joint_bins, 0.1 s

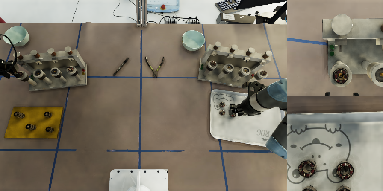R joints 41 -95 103 -62 117 69, 381 -484 32, 0 -1 -100, -19 -98 1, 39. L joints -66 -97 -101 -96 -130 -40, 523 567 174, 0 1 -100, 11 -99 -1, 39. Camera 186 -21 802, 35 0 -93, 0 -100 0

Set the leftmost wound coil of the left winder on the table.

133 127 134 121 131 123 114 128 125 133 125 128 128 116
